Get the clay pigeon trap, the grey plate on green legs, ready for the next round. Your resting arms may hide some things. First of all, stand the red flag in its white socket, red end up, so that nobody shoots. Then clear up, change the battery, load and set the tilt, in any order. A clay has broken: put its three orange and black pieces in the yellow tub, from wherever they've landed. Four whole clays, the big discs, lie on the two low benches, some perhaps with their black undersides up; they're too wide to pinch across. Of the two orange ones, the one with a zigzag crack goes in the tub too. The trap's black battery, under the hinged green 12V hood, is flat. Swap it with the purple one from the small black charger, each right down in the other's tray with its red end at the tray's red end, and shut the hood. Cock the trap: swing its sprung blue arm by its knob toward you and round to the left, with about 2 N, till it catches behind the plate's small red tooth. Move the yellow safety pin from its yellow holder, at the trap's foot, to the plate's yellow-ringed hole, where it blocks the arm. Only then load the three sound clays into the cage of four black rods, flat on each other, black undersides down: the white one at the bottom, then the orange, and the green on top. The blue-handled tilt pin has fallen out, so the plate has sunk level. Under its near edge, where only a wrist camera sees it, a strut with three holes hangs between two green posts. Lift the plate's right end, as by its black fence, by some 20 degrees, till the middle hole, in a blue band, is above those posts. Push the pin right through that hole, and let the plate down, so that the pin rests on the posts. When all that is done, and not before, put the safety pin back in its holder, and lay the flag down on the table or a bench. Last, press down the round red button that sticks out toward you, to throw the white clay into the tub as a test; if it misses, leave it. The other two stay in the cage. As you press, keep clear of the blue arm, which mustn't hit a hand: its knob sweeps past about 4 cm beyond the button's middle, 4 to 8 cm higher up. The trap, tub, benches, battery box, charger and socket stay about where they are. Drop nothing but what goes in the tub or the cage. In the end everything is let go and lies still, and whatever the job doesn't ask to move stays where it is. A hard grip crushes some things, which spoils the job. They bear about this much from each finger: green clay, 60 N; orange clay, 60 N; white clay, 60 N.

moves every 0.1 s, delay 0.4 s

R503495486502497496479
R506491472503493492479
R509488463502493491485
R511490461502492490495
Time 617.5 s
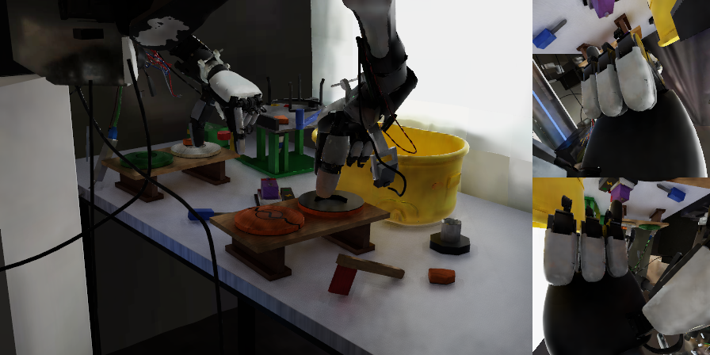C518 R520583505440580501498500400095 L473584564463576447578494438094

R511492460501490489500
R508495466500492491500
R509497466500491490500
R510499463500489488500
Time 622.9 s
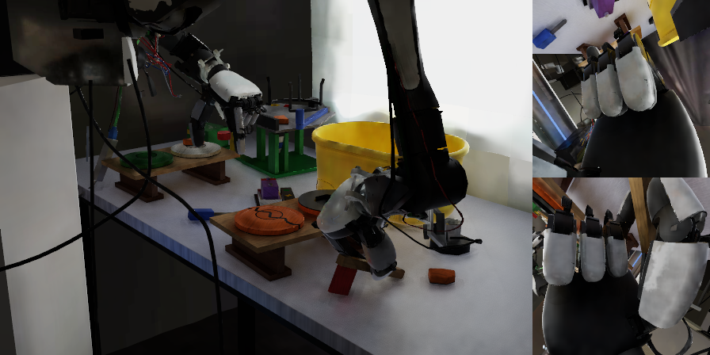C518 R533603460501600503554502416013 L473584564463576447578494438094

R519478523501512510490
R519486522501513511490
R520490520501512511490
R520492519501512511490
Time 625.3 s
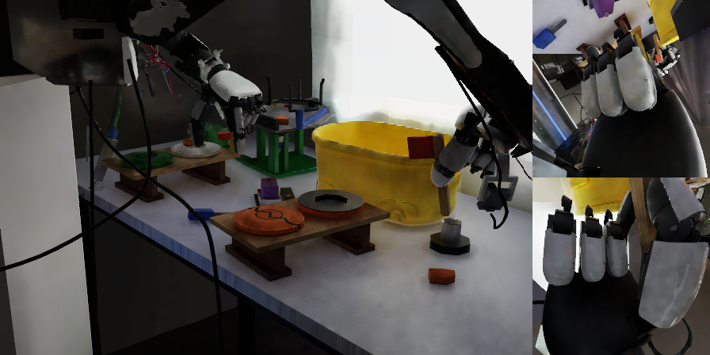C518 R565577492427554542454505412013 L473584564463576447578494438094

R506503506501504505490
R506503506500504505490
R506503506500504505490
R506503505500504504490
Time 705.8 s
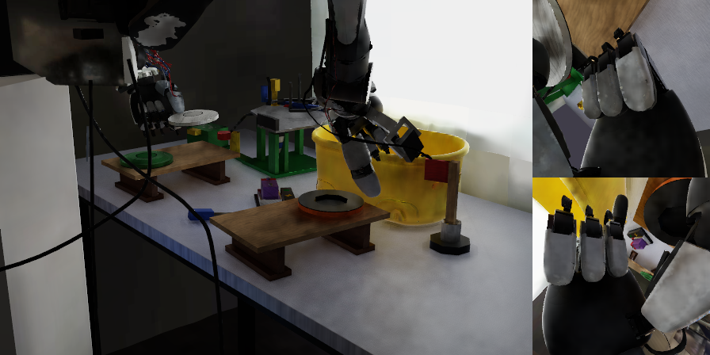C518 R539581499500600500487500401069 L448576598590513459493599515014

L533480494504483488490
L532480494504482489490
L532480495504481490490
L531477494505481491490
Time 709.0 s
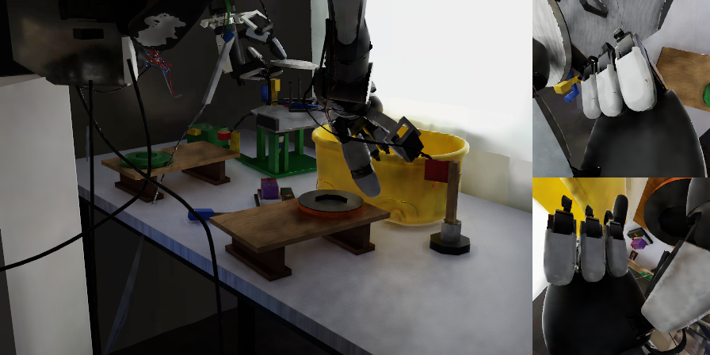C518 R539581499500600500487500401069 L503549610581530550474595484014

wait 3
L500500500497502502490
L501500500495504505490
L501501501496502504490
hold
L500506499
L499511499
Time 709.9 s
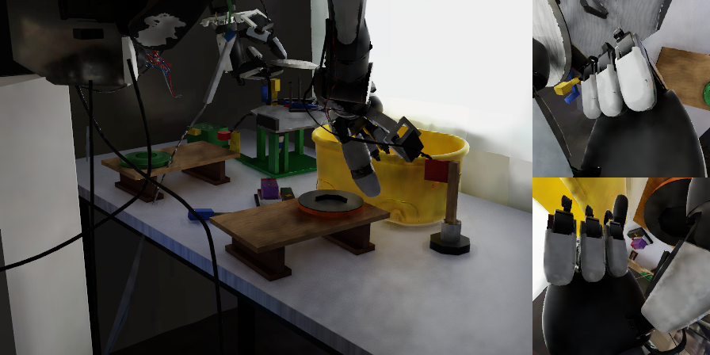C518 R539581499500600500487500401069 L503549610582533546472594482014

L499515500
L499515500
L498516500
L498516500
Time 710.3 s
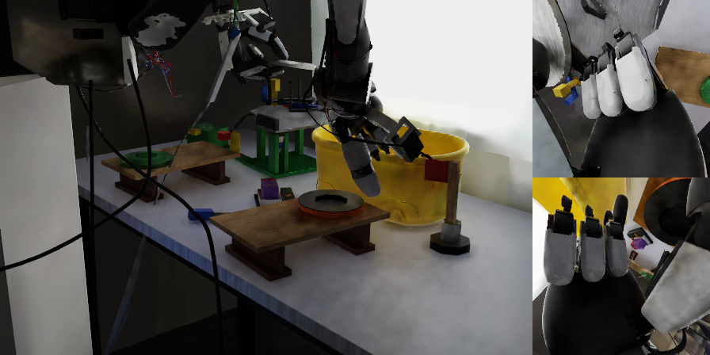C518 R539581499500600500487500401069 L504550610582535546471594481014

L498518500
L498518501
L498516501
L499512500
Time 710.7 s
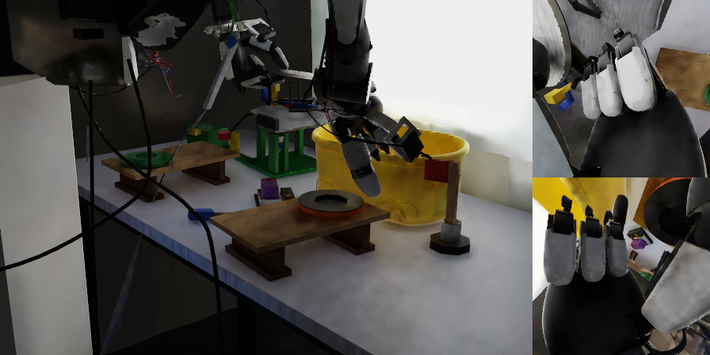C518 R539581499500600500487500401069 L504555610582535546471594481014

L499510500
L499509500
L499509500
L499509500
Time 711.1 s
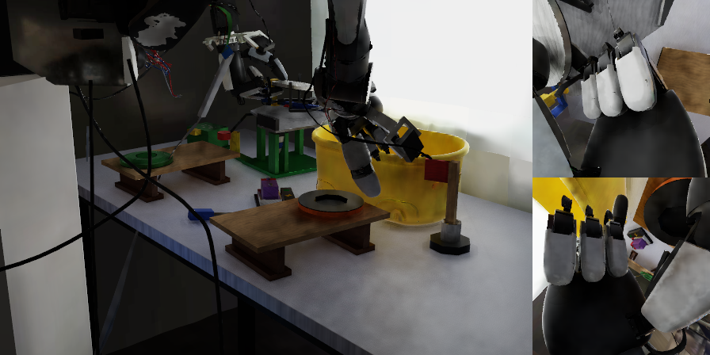C518 R539581499500600500487500401069 L504561610582535546470594481014

L499509499
L499505499
L500502500
L500501500
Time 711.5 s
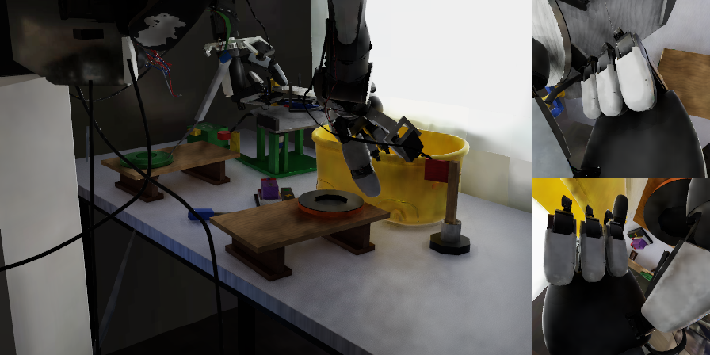C518 R539581499500600500487500401069 L504564610582535546471594481014

hold
hold
hold
R500510500500500500473 L499501500500500501520
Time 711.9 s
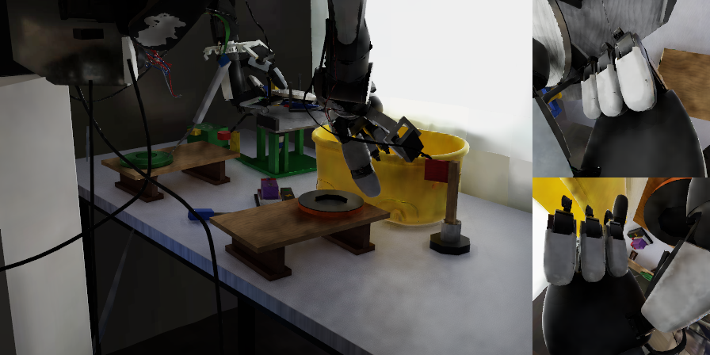C518 R539581499500600500487500401069 L504566610582535546470594481014

R500521501500500501473 L499500500500500501520
R499526501500500501480 L499500500500500501516
R497526501500499501493 L500500500500500500510
R497516501 L491498495500500500507
R497508501 L482496489500500500506
R490502502 L475495486500500500505
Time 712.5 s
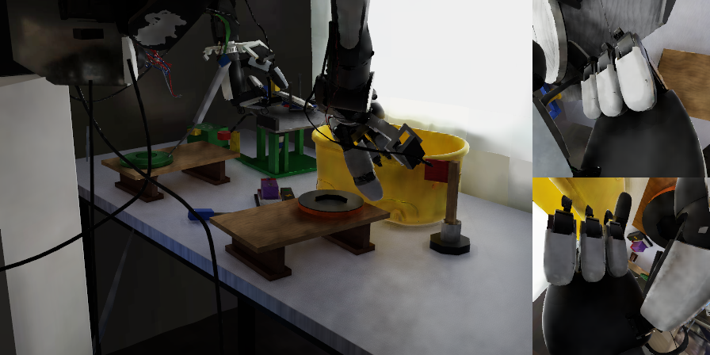C518 R540585499501600500487500401050 L504566610582536545470593481020

R482500503 L473494487
R472501504 L481496493
R468501505 L490498498
R468501505 L496500501
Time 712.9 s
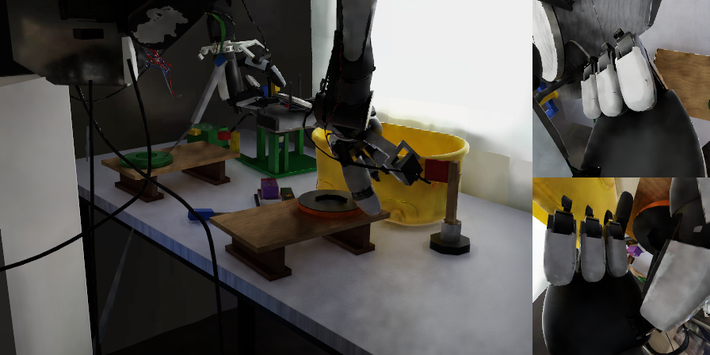C518 R539590499501600500487500401046 L501565607582535545470594481024

R467502505 L498500501
R466503505500499503500
R466503505500499503500
R465503505500499504500
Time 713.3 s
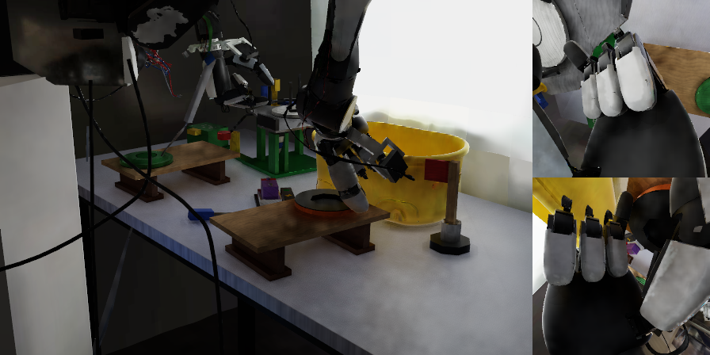C518 R533590500503600500486501401046 L495564604582535545470594481024

R465503505500499504500
R473503503500499504500
R481503501500499504500
R491488499499499503500
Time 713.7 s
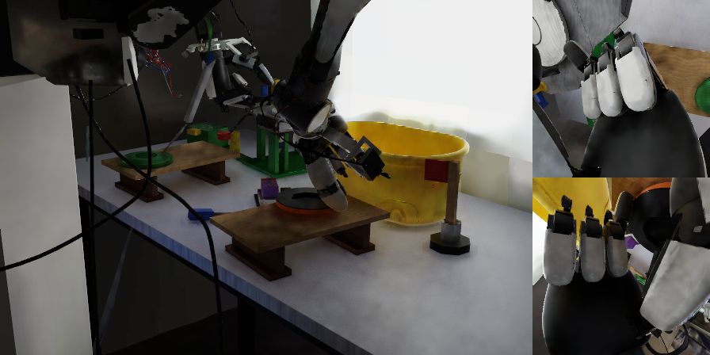C518 R524589502504600501486501401046 L495564604582535545470594481024

R496473499
R498475499
R506474499500495501500
R507475495497489502500
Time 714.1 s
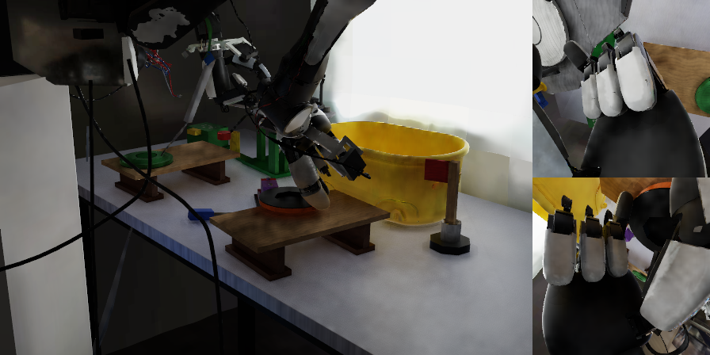C518 R518589502502600501486501401046 L495564604582535545470594481024

R509478494493485500500
R513484495492484499500
R509491499490485501500
R506495502488485500500
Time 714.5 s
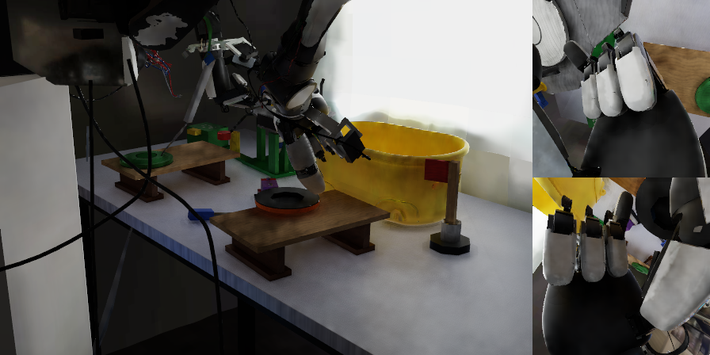C518 R516581502497600498493498400046 L495564604582535545470594481024

R507497506487484496500
R501498511487485498500
R497498515485486498500
R496498517484487497500
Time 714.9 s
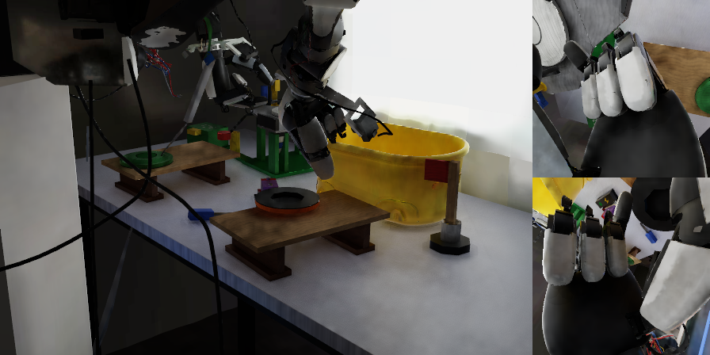C518 R518577500496599485513486402046 L495564604582535545470594481024

R494498521484487495500
R492499522484488494500
R490500524483489493500
R488500525483490493500
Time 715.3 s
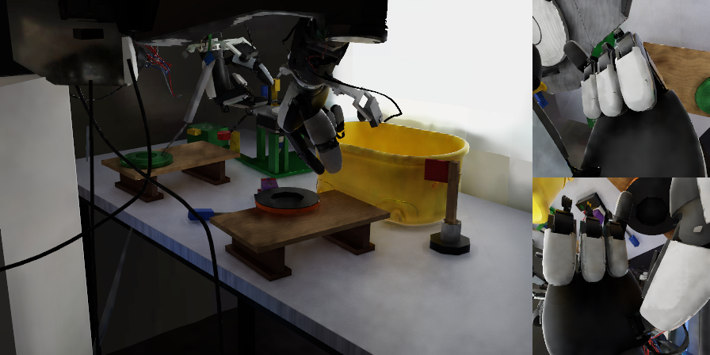C518 R520576503504593463530464412046 L495564604582535545470594481024

R486501526483491492500
R484502526482492492500
R483503526482492491500
R483503526483493490500
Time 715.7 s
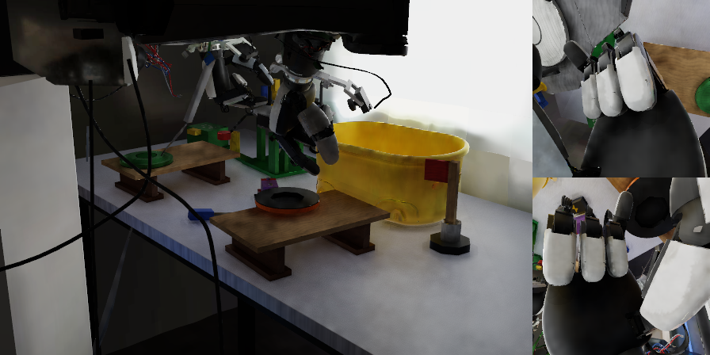C518 R518576509516581444535442426046 L495564604582535545470594481024

R487502519490495493500
R487502515491496494500
R490501512490498494500
R493502512489498493500
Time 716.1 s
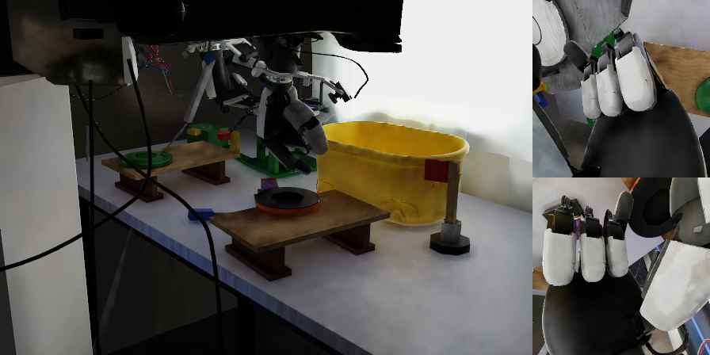C518 R514577516527567430532426441046 L495564604582535545470594481024

R492502510493498496500
R493501509494499496500
R494501508494500495500
R496501508493500494500
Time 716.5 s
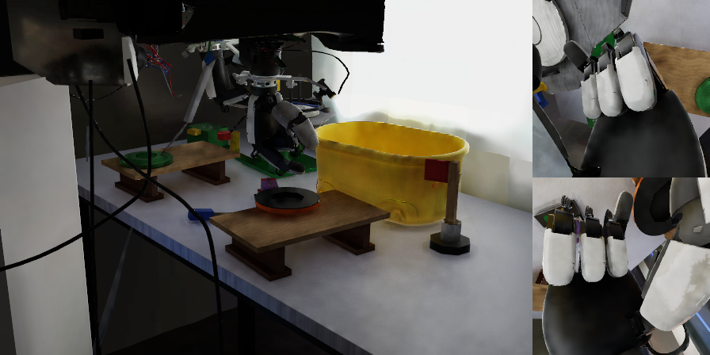C518 R511577520534554423526416453046 L495564604582535545470594481024

R494501509493499495500
R494501508493499496500
R496501505496500497500
R497501503
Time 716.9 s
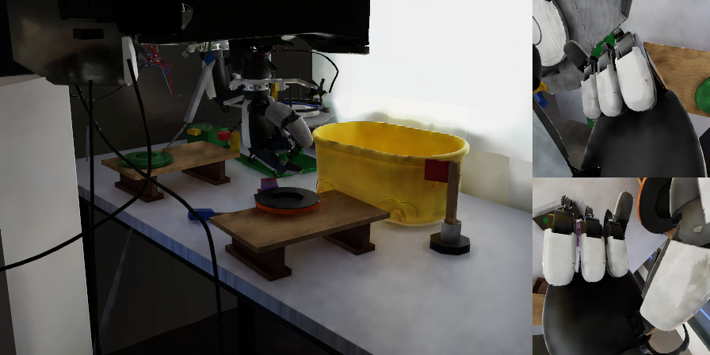C518 R510578523538545419521411460046 L495564604582535545470594481024

hold
hold
hold
hold
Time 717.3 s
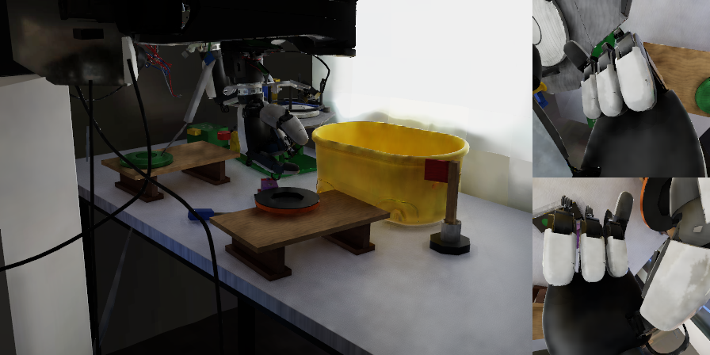C518 R508578526540538416517407466046 L495564604582535545470594481024

R489510496498497499500
R479520493497494498500
R481518493497494499500
R477520493496493500500
R476522493496493499500
